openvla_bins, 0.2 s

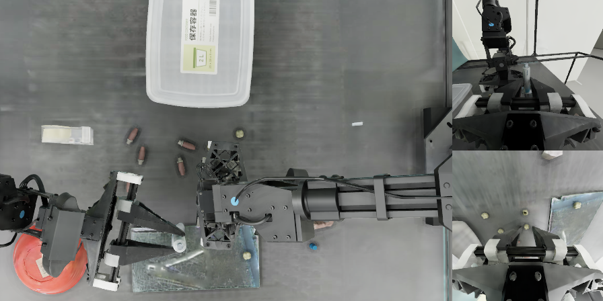R -16 63 843, -9 1 100, -8 100 -2, 23. L -69 121 719, 97 21 9, -21 98 -2, 15. Camera 859, 8 -1 -100

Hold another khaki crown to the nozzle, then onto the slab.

128 128 128 128 128 128 96 128 128 128 128 128 128 0
